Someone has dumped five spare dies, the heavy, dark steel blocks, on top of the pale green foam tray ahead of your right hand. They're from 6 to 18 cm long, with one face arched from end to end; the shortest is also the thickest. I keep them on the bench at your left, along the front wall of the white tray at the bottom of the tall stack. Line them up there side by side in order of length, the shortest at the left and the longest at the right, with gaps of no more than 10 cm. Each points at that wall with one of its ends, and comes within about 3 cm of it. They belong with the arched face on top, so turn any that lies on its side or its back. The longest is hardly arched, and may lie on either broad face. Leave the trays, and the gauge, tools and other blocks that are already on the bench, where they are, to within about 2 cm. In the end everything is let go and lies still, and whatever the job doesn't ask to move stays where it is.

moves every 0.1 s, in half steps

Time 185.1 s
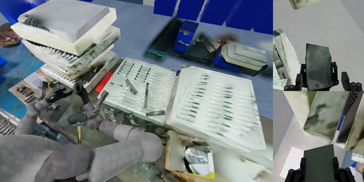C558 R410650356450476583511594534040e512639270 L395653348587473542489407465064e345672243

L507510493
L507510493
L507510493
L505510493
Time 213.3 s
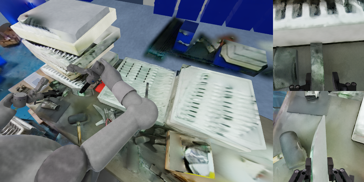C558 R408664354432573493511519597025e505609297 L343703373531568567587508451034e301655253

R499506494 L538464458525518511500e490498443
R499506494 L548470459532522515500e492498443
R499506494 L556476454531522513500
R499506494 L556478454530522515500
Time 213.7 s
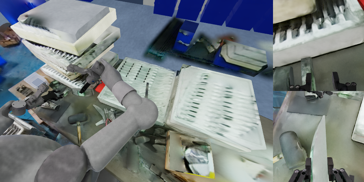C558 R408665354433573493511520597025e505609297 L353694366536553577577529443034e299654242

R500506496 L556480454530524515500
R500504496 L556476456532524515500
L554478454532522515500
L558478454531522513500
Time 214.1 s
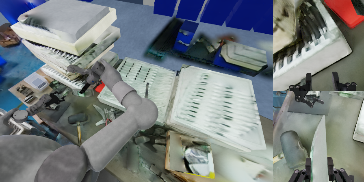C558 R408665353433573493511520597025e505610297 L364687358544537582563552442034e296651236

L556478454530522513500
L556476456530524515500
L556476458532524515500
L556476458532522515500e501498488
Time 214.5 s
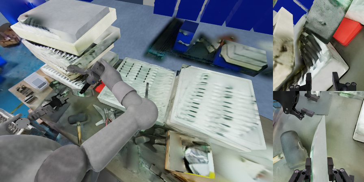C558 R408665353433573493511520597025e505610297 L375680350555522581546572449034e294649234

L556476456532522515500e503500490
L556472456531522513500
L556474460531522513500
L555474464531522513500
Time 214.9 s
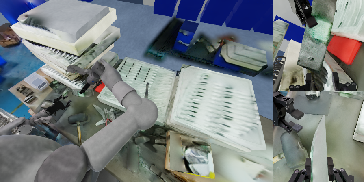C558 R408665353433573493511520597025e505610297 L387673342566508575531588463034e294649234

L551472487530522513518
L547474507530522513518
L536478520525516511525
L529484523519512508516
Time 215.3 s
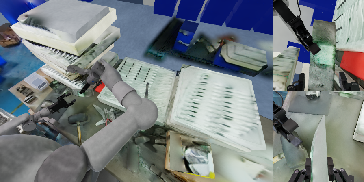C558 R408665353433573493511520597025e505610297 L396667343575500566519596478059e296651240

L515494512509506505509
L504502504
L500508498
L500506498
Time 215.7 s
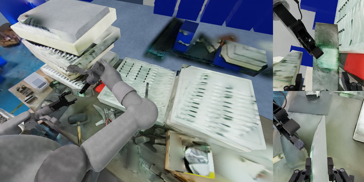C558 R408665353433573493511520597025e505610297 L397666344576500565517597481064e297652242

L500506498
L500506498
L500506498
hold
hold
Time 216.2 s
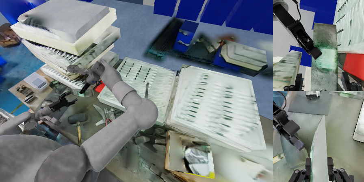C558 R408665353433573493511520597025e505610297 L397667344576500565517597480064e297652242

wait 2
L511506513503502506500
L523510526503504510500
L518502520503504506500
L518498514
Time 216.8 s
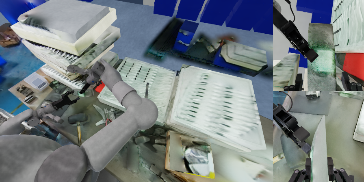C558 R408665353433573493511520597025e505610297 L400669348577503563512598481064e299654246

L522500516502502502500
L522498516
L518498514
L513500511500500502500
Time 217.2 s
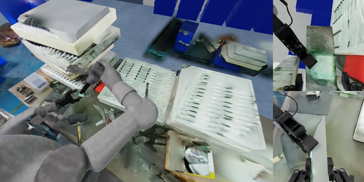C558 R408665353433573493511520597025e505610297 L403669350578503563511598482064e302656249

L511498509
L509498507
L511498509
L511498509
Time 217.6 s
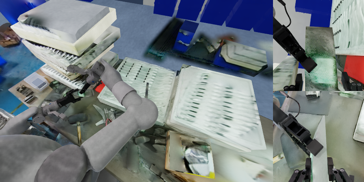C558 R408665353433573493511520597025e505610297 L405669352578504563510598482064e303657250

L511498509
L507498505500500500460
L502498502500500500460
L502498500500500500460
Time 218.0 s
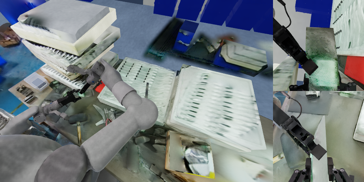C558 R408665353433574492511520597025e505610297 L406669353577504563510598482040e304658251

L502498500500500500461
L502498500500500500461
L502498500500500500461
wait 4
R500498500500498500526
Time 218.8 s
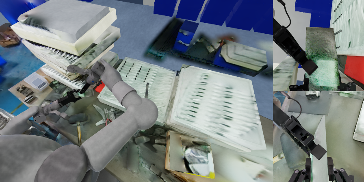C558 R408665353432573492511520597026e505610297 L406669353577504563509598482040e304658251

R500498500500498500526
R502504502500500498522 L500494500
R506514501500502496506 L499478506506500495490
R506512499 L499480506
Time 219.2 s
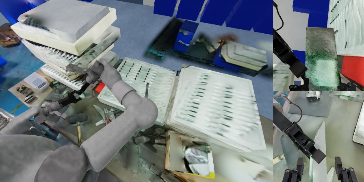C558 R407664353432573493511520597050e505609298 L406671352578505563509598481040e304658251

R504508498 L498486504
R504506500 L498492502
R504504502 L500494500
L500496500
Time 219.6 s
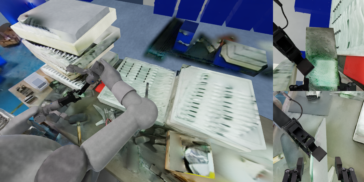C558 R408665353433573492511520597050e505609297 L406669353578504563510598482040e304658251

hold
hold
R516484502
R530466503
R553452509502506500500
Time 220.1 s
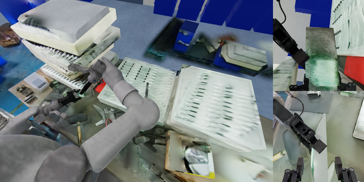C558 R412661353433574492511521597050e507608295 L406669353578504563510598482040e304658251

R568448511502510500500
R588476513504526498500 L485500490498498500490
R600504512506538495500 L472502479496498498490
R607524503504544496500 L458518482485490493490
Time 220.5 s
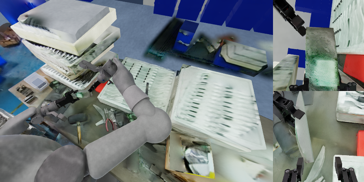C558 R430658356435575508532517593050e517605283 L402669351577504564512597480040e302656248

R607526503504544496500 L453532489473482489490
R609526501504544496500 L449540495467478487490
R609526501502544496500 L453544495465478488490
R609526501502544496500 L453544495464478486490
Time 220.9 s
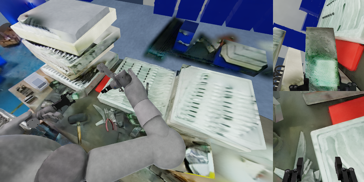C558 R452663357443576530560514578050e525604266 L392676351566513574527588461040e300655240

R607526503504544496500 L453542493464478486490
R607526501503544494500 L453542493465478488490
R606526499501542494500 L455542493466480485490
R607526501504542496496 L455542495466480485490
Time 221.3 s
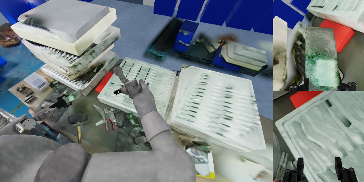C558 R474668359459577549583509556049e529601253 L381684351555526580544572446040e300654234

R607526501504544496500 L455542495464478486490
R606528499502544496500 L458538498464480486490
R605526501504544496500 L462538500466480485490
R607526501504544496500 L460538506466480485490e525516487
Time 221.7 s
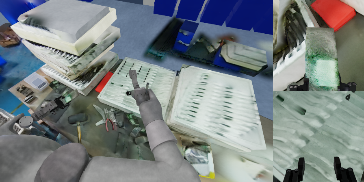C558 R496673360479576561596505526047e529598245 L371692351545541580561551439040e302655232

R607528501502542496500 L463538508466480485490e528520495
R601526502502542496500 L461538514466478485490
R597524502504540496500 L462540518464478486490
R574520500502530496500 L466536524466480483490
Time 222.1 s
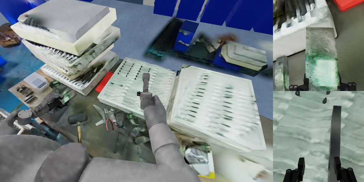C558 R517678360501575566600502497047e529597243 L362701355536557574576527441040e307659233

R558516500502524498500 L467534528468480483490
R526506503502512500500 L467534528468480485490
R504504502 L469532527468480485490
L478526522474486487490
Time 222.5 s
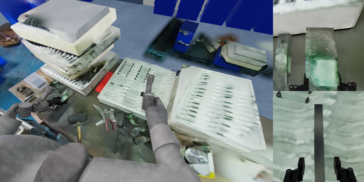C558 R522680360506575566599501489047e529597244 L354708360531569565587506451040e311663241

L484518518481490488490
L497510506489496493490
L504504500
L510502497
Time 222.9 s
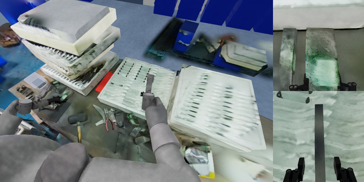C558 R522680360506575566599501489047e529597244 L352709362531572562589501455040e313664244

L508502495
L508502495
L508504495
L506504497
L504502498
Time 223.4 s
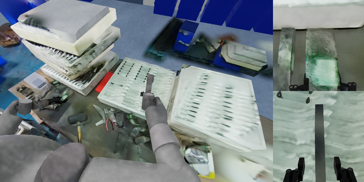C558 R522680360506575566599501489047e529597244 L353710362532572561589500454040e313664245

L504500500
hold
hold
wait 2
R502516504 L505510508
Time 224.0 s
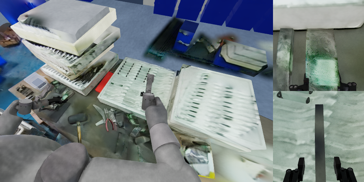C558 R522680361506575566599501489047e529598245 L353710362532572561589500454040e313664245

R503530510 L508522515502500502490
R501550514496500498500 L510528517504500502490
R500560518 L512532519504500502490
R498556516 L509528513
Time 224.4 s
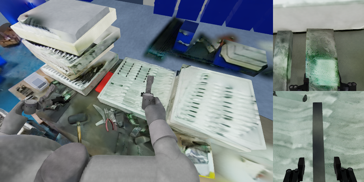C558 R523689364507575565599500489047e529601250 L355716365531571563588502453040e315665247

R499550510 L507522507
R501540508 L503518506
R499534506 L500518504
R498520502498500500460 L500510502500500500514
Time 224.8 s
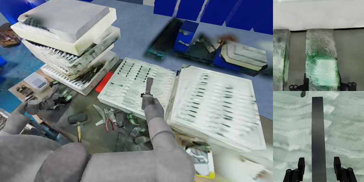C558 R523696366507576565599500489040e528604254 L355719366532571563588502453040e316665248

R498508498498500500460 L502504500500500500514
R500502498498500500466 L500504498498498502512
R500502498500500500480 L495518488494498503500
R500502498500500500480 L497520486494498501500
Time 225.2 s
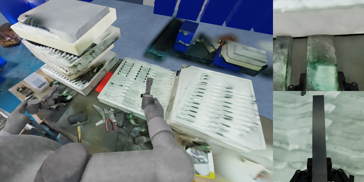C558 R523696366507576565599500489020e528604255 L356717368532569565588503453053e317665248

R500502498500500500480 L497520486494500501500
L497516488
L495490486
L492468483
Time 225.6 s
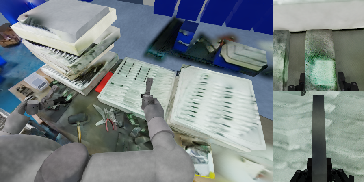C558 R523696366507576565599500489020e528604255 L355717365531571563588502453053e316665247

L488444481
L488436477
L490458485
L493470491
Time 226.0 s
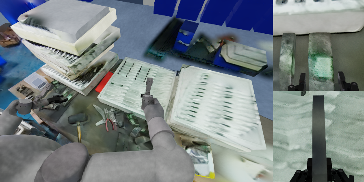C558 R523696366507576565599500489020e528604255 L353707362531571563588503453053e313663244

L493468487
R500486500 L495476492
R500470500 L498492496
R500450504
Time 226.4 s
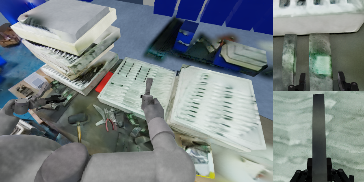C558 R522696363507578562599500489020e528603253 L353703361531571563588503453053e312663243

R503434514
R507424525510500499490
R507426531512500499490
R507442527510502499490
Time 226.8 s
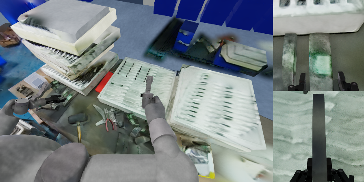C558 R522689363506579561599500490020e529601251 L353703361531571563588503453053e312663243

R505448526508502499490
R504448524510500499490
R505448526510500501490
R507452525510502499490
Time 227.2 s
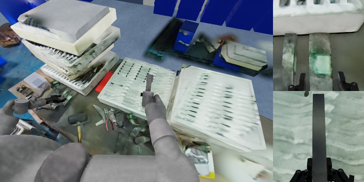C558 R522686362506579561599500490020e529601250 L353703361531571563588503453053e312663243

R507452525510502499490
R505452526510500499490
R505452526510500499490
R505456526510502499490
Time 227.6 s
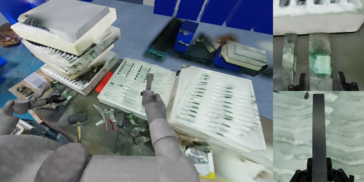C558 R523684363507579561599500490020e529600249 L353703361531571563588503453053e312663243

R504462524510502499490
R504466524510500501490
R504466524510500501490
R508466523510502499490
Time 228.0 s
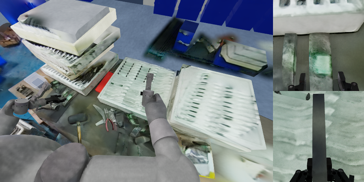C558 R522683363506579562599501490020e529600249 L353703361531571563588503453053e312663243

R508466523508502497490
R504474518506500499490
R501486510
R500496504
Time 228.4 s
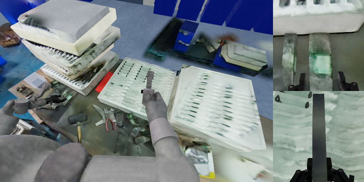C558 R523680365507577564599500489020e529600249 L353703361531571563588503453053e312663243

R500496504
R500496502
hold
hold
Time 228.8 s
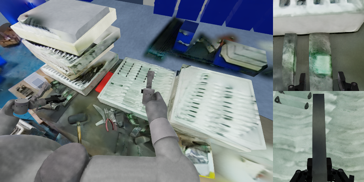C558 R523679366507577564599500489020e529600249 L353703361531571563588503453053e311663243

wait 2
R474498499498492502490 L510492495507506505500
R449496495496482504490 L519482488515512508500
R415492491495470507490 L532474479521522512500
R398488488495462507490 L537470472526526515500
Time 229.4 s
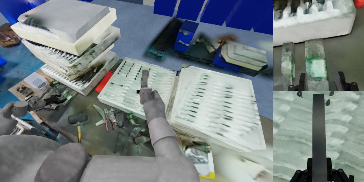C558 R511678364494578562600503505020e529600249 L357698358534565568582515445053e308660239

R386488490493460509490 L541466470528528517500
R386488490493460509490 L543466467528528517500
R382488488493458509490 L541466470528528517500
R382488488493460509490 L543468469528528515500
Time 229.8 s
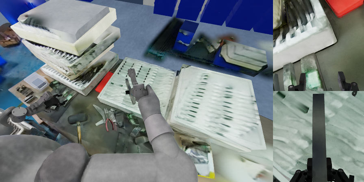C558 R488676362473581553594509534020e529601253 L365690353540554574567538436053e301655234

R380488488491460511490 L541468470528528515500
R378488489491458511490 L541468468528528517500
R380488488493458511490 L541466468528528517500
R382488488493458509490 L543466469528528515500
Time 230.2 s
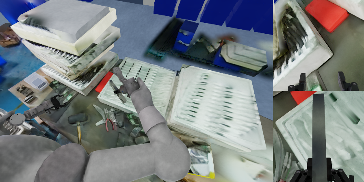C558 R465674359454581537579517559020e526605263 L373683347549544575548559435053e295650232

R380488486491458509490e477534567 L543466473528528515500
R378488487491458511490e469534572 L544466475528526517500
R375494481489460513490 L546462483528526517500
R377500475487458509490 L551462489528528515500
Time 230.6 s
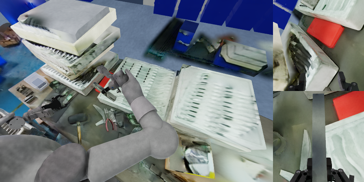C558 R442671357441579518557525578020e520609277 L382675343559535573527577442053e292646235

R375490481489458509490 L552462497530530515500
R376486483489458509490 L552462501528528515500
R384488482491460509490 L549466507528526515506e512516535
R389488481491462509490 L549464509528526515506e514518537
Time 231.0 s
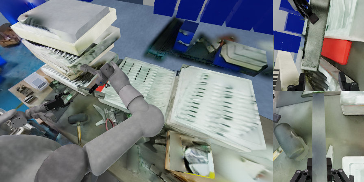C558 R420669355435576496531532590020e510611292 L392668343569528566506589456056e292647241

R412492483491470507490 L541472510521520512505
R430494485492476505490 L533476509517516508500
R463498490494488503490 L519490504508508503500
R483500490496496502490 L506498501
